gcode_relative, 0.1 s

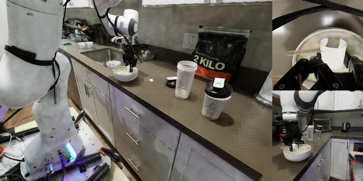R 504 201 66, -5 3 -100, -8 -100 -3, 45. Camera -23 -491 408, 56 66 -50, 76 -65 0

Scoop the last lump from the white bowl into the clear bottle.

G91 G1 X1.7 Y0.1 Z0.0 A0.0 B0.0 C-0.5 S4.9
